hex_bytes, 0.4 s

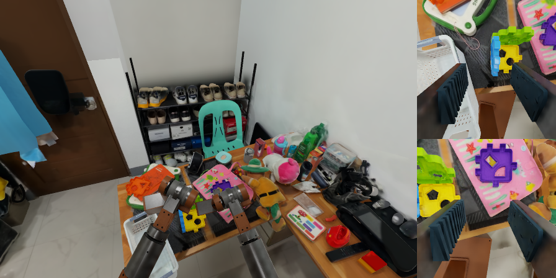R 53 733 433, 8 86 50, 97 -19 17, 43. L -130 686 393, -9 94 33, 96 -1 29, 44. Base. Camera 920, 1 66 75, 100 -1 0

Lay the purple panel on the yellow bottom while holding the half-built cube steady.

7F37FF8407FA7FB7E685E7F67FE82F8147E18078088297FB800
